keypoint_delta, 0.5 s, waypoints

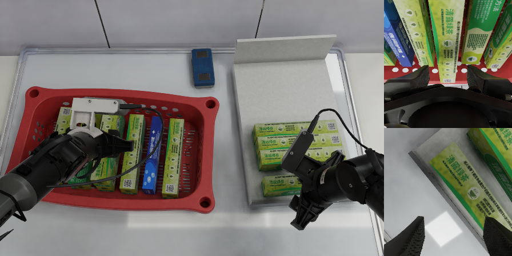R 220 743 209, -13 98 15, 57 -5 82, 57. L -194 734 327, 4 85 52, -100 0 7, 54. Camera 868, 0 90 43, 100 0 0

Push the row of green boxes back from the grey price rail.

R509504470480497549540495507 L500500501495499500504500499
